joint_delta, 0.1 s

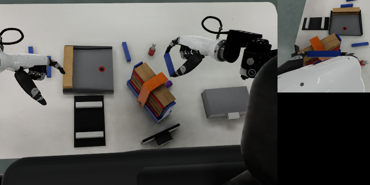R joints 99 -28 -27 101 -30 -13 -21, 391 -39 189, -18 66 -73, 98 11 -14, 73, tips -35 96 226, -26 185 201, -40 120 159, -60 125 150, -80 130 142. L joints -51 69 -20 -79 86 -37 -35, 318 287 177, -45 -68 -57, 89 -38 -25, 93, tips 34 83 226, 22 197 199, 41 123 159, 61 128 151, 82 134 144. Camera 5 181 879, 39 -16 -91, -6 -99 14

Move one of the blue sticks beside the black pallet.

R517505511527508500484455t500500500i500500500
